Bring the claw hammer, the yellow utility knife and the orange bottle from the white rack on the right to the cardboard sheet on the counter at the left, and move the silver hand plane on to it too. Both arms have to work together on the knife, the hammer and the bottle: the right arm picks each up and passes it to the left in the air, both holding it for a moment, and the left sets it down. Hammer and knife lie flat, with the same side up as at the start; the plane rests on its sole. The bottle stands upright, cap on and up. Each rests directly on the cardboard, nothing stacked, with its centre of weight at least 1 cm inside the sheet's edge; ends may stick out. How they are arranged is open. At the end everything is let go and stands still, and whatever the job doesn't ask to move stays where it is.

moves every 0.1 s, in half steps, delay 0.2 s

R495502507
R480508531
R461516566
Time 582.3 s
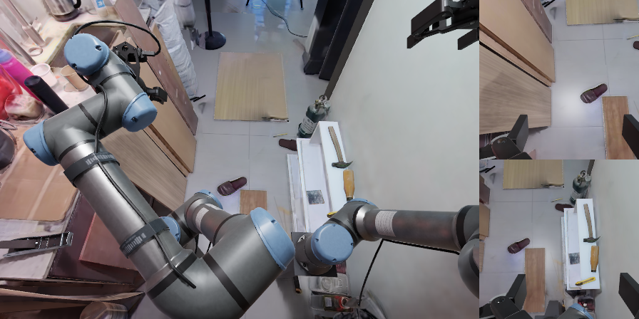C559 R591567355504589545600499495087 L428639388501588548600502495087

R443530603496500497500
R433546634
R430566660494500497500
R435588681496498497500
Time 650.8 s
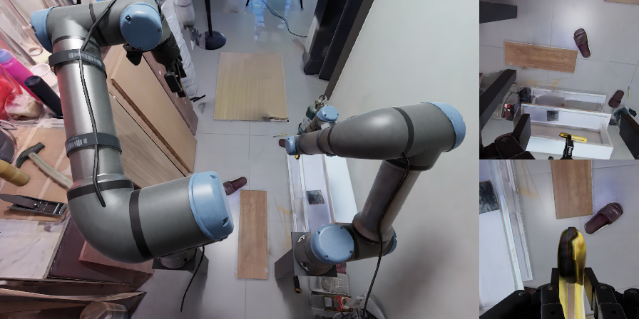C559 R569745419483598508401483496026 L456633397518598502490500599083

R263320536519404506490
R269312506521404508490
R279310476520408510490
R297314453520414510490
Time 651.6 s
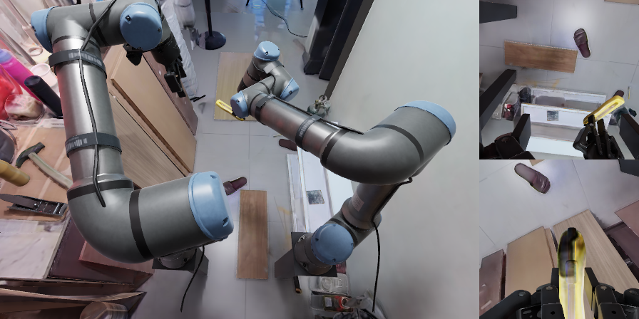C559 R491680417466594502468490406026 L456633397518598502490500599083

R412378418513450507490
R434402430511458506490
R453426446509470506490
R474456466505482505490
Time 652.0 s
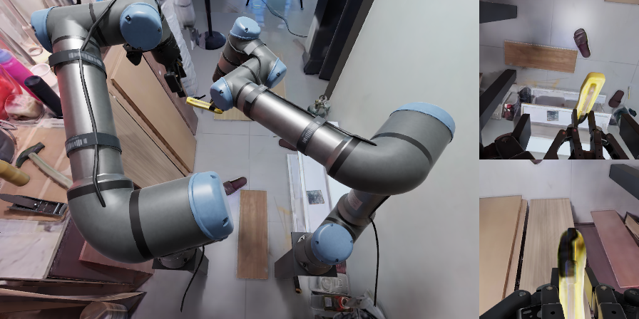C559 R473658402462592497502497400026 L456633397518598502490500599083

R491478484502492502490
R499492496
R500494500
hold
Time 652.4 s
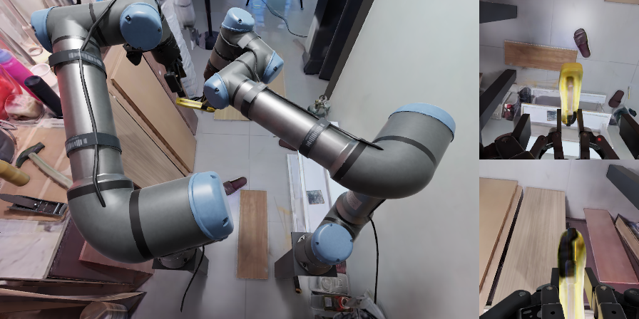C559 R469653398461592495510499401026 L456633397518598502490500599083

hold
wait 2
L502512498500500500472
L502524498500500500472
L502534498500500500473
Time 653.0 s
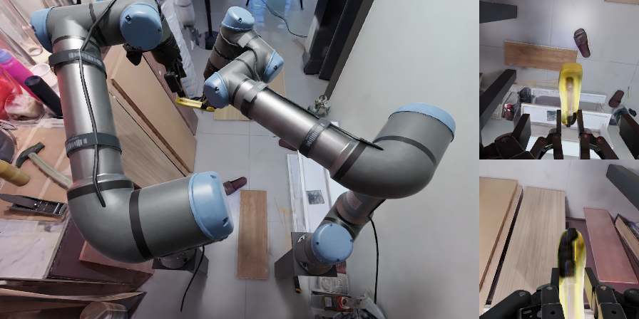C559 R469652398460592495510499401026 L456633397518598502490500600083

L502532498500500500490
L502522498
L502522498
L502526500
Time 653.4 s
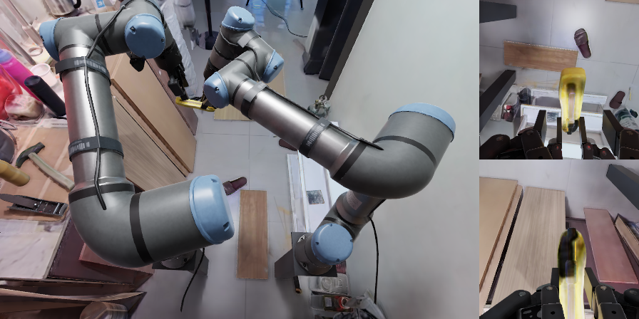C559 R469652398460592495510499401026 L457639397518598502490500600056

L504534499
L504534499
L502524498
L502518500500500500494
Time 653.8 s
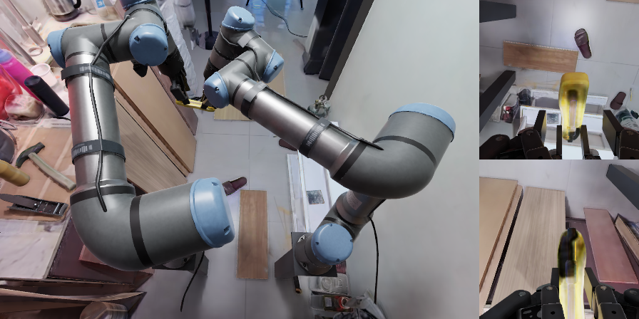C559 R469652398460592495510499401026 L457644397518598502490500600056

L502514500500500500494
L502512498500500500494
L502508498
L500504498500500500460
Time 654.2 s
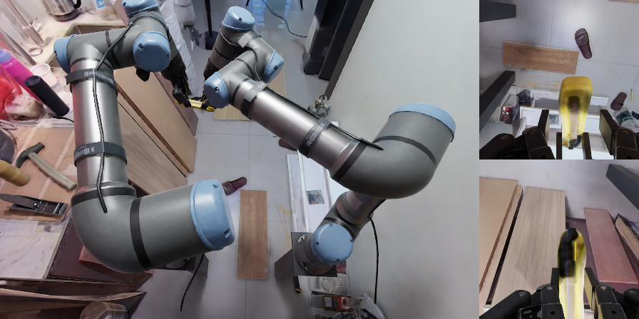C559 R469652398460592495510499401026 L457647397518598501490500600050

L500502500500500500460
L500502500500500500460
L500500500500500500467
L500502500500500500473
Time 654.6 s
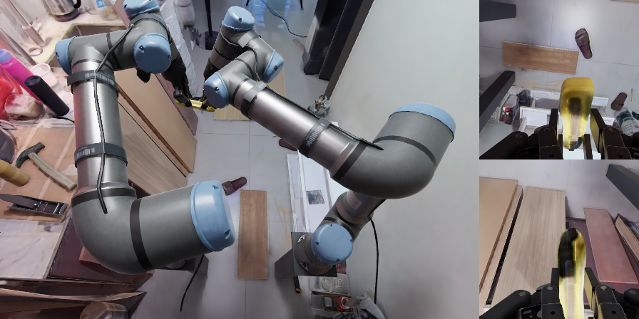C559 R469652398460592495510499401026 L458647397518598502490500600027

L500502500500500500473
L500502500500500500473
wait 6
R500500500502500500524
R500500500502500500524
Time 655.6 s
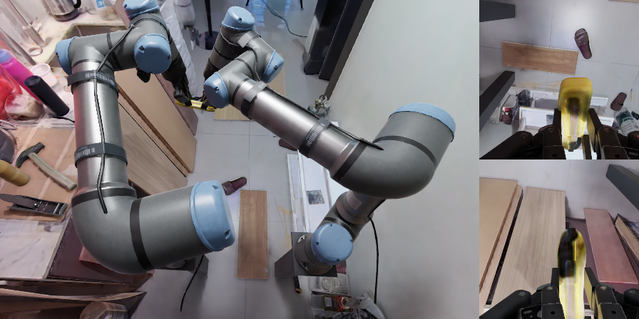C559 R469652398460592495510499401026 L458648397518598502490500600027

R500500500500500500524
R500500498498500500516
R500500498
hold
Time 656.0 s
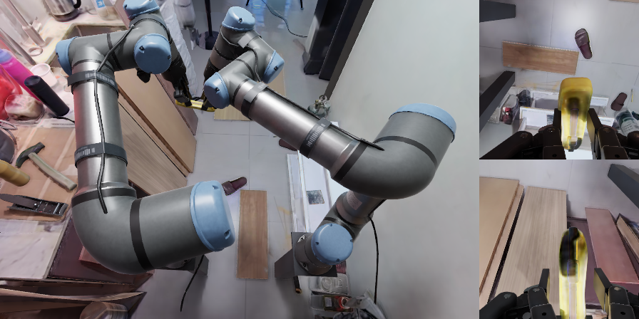C559 R469652398460592496510500400050 L458648397518598502490500600026

hold
hold
hold
hold
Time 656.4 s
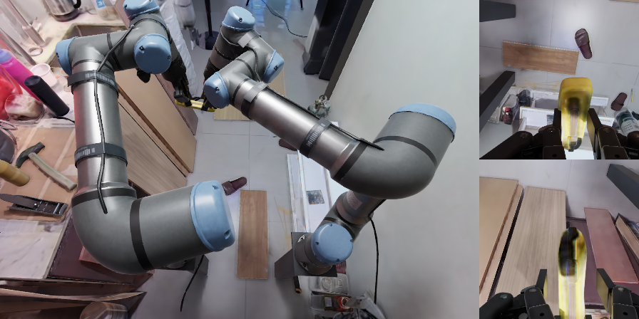C559 R469652398460592496510500400049 L458648397518598502490500600026

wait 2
R506490501500500500534
R510478500500500500534
R514468501500500500533
R514466501502500500521
R510476502502500500509
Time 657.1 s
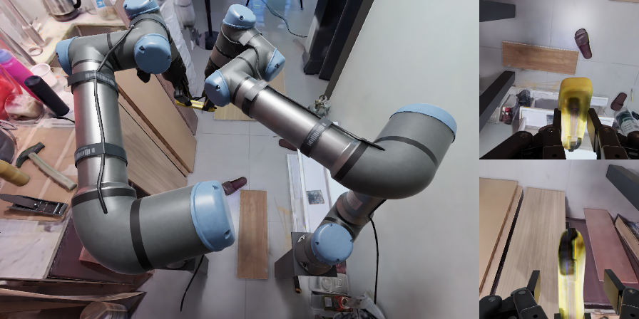C559 R471650398461592496510499400074 L458648397518598502490500600026

R510474502 L496492499
R510472502 L494484499
R514466501 L490478498
R514466501 L490480500
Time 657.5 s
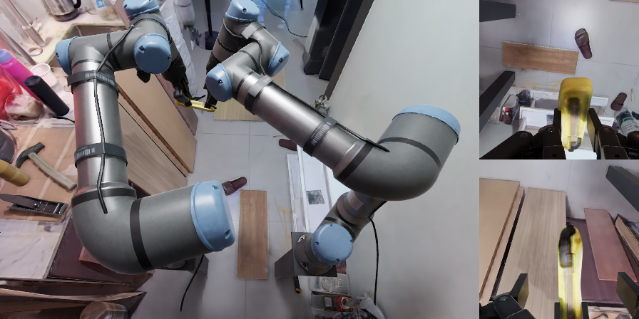C559 R473645398461592496510500400083 L457647397518598502490500600026

R512470500 L492484500
R512470502 L492484500
R512470500 L492482500
R514466501 L490480500
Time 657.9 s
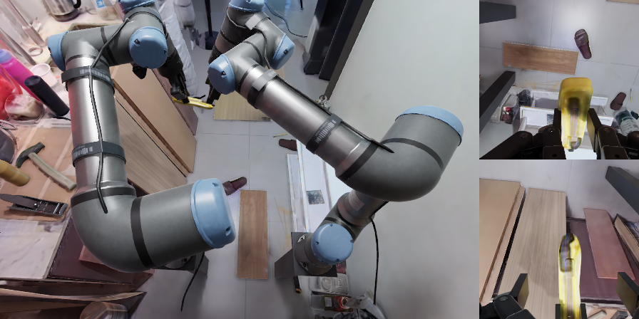C559 R475641399461592496510500400083 L456644396518598502490500600026

R514466501 L490480500
R512470500 L490484500
R508482500 L494490501
R502492498 L498496502
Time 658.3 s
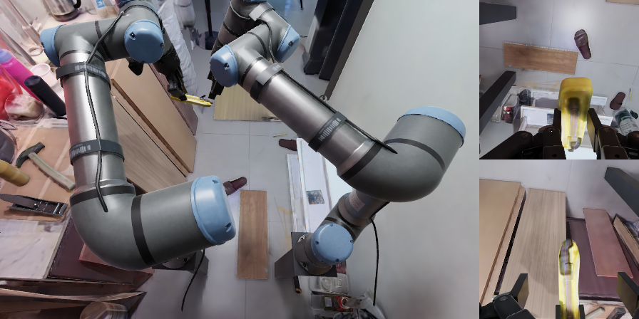C559 R477635399461592496510500400083 L454640396518598502490500600026

hold
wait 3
L490504508500496498490
L461516531503482496490
L415534563507462495490
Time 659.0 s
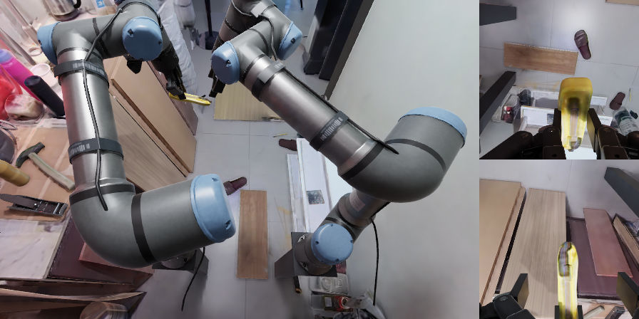C559 R477634399461592496510500400083 L454640397518598502490500599026

L365554586510444492490
L317570595512428490490
L273582589515416487490
L234590569519406487490
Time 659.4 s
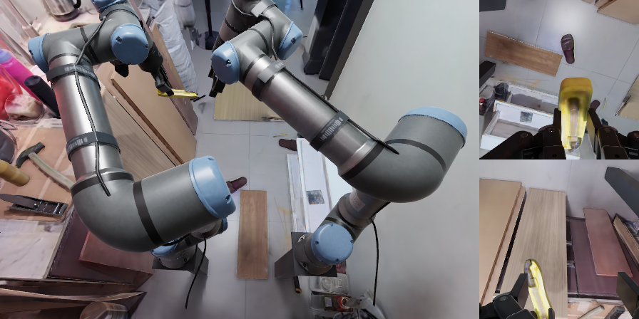C559 R477634399460592496510500400083 L432648410520597513460496591026

L206594537521402486490
L306562511514436490490
L303562484514438490490
L280568458516430489490
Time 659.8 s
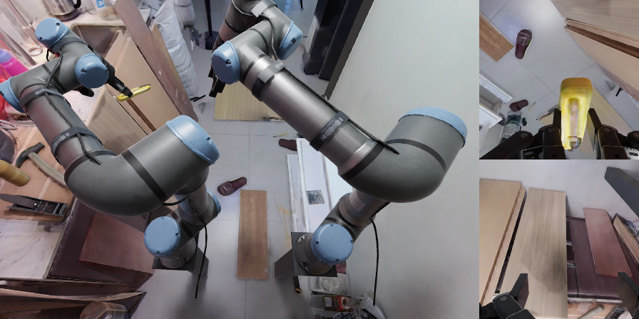C559 R477634399460592496510500400083 L384663419514593535416492554026

L307562457514438490490
L327556438516442491490
L323558417518440491490
L277572379522424490490
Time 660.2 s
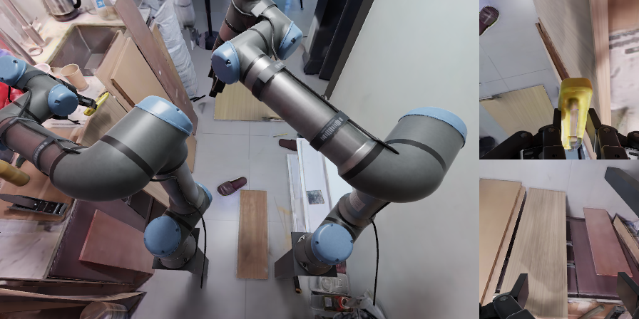C559 R477634399460592496510500400083 L353673413504589546403494522026

L326558387518438491490
L374544404513454494490
L427526437509472496490
L471512472504488499490
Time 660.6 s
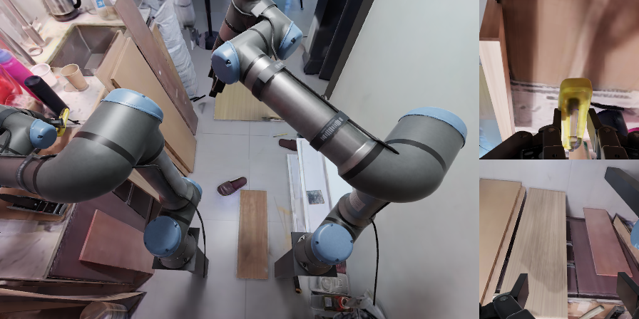C559 R477634399460592496510500400083 L318684392488583554402499479026

L495504493
hold
hold
hold
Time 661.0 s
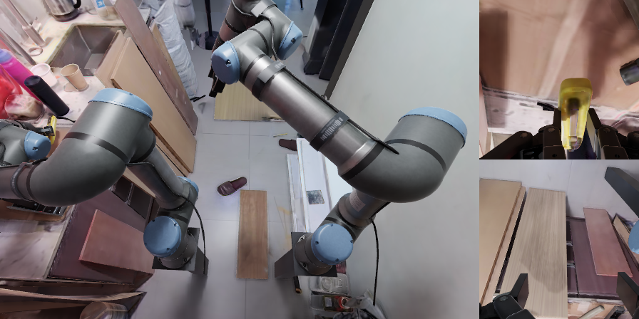C559 R477634399460592496510500400083 L314685389485582555403500474026

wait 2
L500512500
L500524500
L500534500
L500534500
L500534500
L500534500
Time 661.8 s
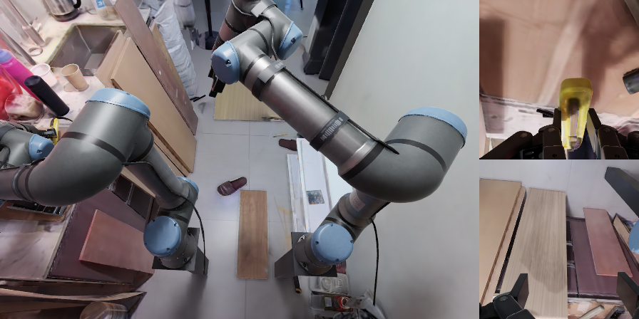C559 R477634399460592496510500400083 L314690389485582555403500474026

L500532500
L500522500
L500522500
L500526500
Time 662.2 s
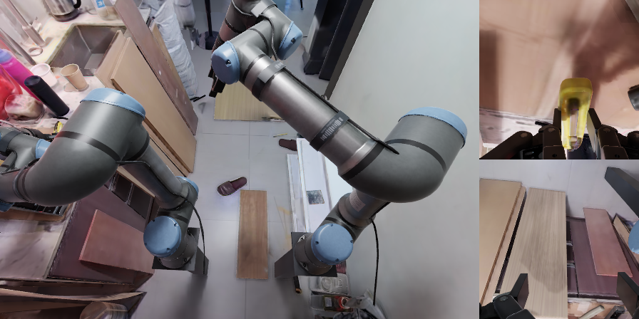C559 R477634399460592496510500400083 L314696389485582555403500474026

L500534500
L500526500
L500518500
L500512500
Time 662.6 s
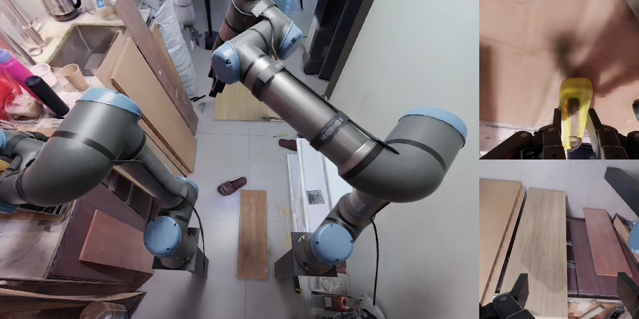C559 R477634399460592496510500400083 L314701389485582555403500474026

L500510500
L500508500
L500506500
hold
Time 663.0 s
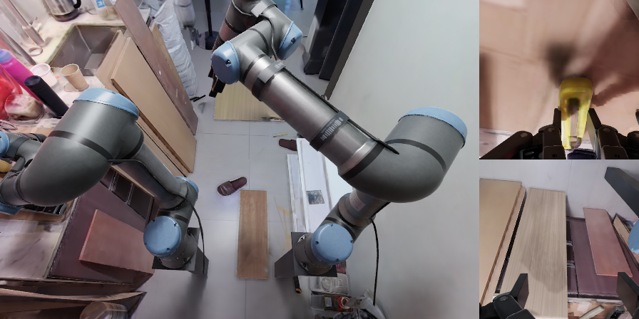C559 R477634399460592496510500400083 L314703389485582555403500474026

L500502500500500500523
L500500500500500500523
L500500500500500500523
L500500500500500500516
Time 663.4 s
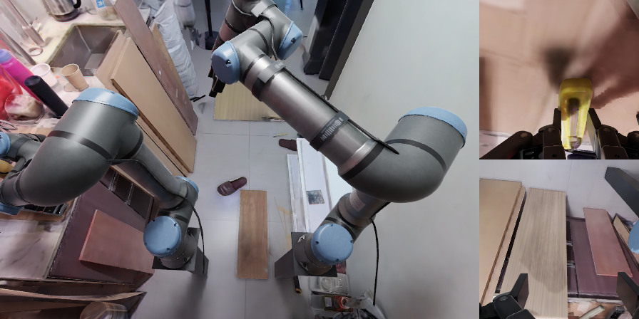C559 R477634399460592496510500400083 L314703389485582555403500474033

hold
hold
hold
hold
